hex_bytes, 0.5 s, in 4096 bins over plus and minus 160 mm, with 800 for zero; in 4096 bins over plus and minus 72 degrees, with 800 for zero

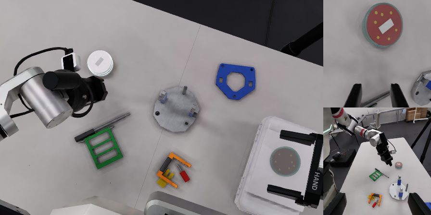R 208 672 8, -91 33 25, 31 14 94, 88. L -180 998 195, 27 94 22, 91 -32 26, 39. Camera 1067, 0 99 16, 100 0 0

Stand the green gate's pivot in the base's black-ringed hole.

8008008008008008000004C262A7D77648EDD5F8C9
